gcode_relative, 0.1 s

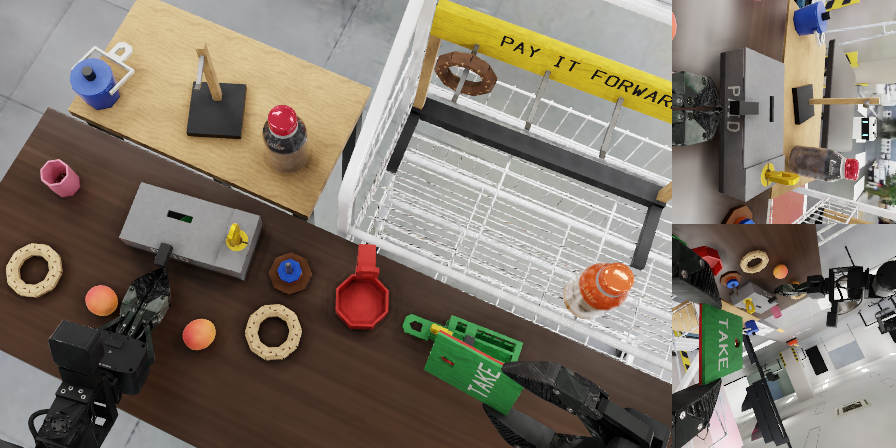R 306 -31 241, 11 99 -13, 41 7 91, 72. L 297 394 22, 89 12 -43, 13 -99 0, 0. Camera 190 89 985, 27 12 -96, 40 -92 0

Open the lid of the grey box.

T1 G91 G1 X0.0 Y0.0 Z0.0 A0.0 B0.0 C0.0 S58.3
T2 G91 G1 X1.1 Y-0.8 Z6.8 A-0.2 B0.8 C-0.1 S0.0
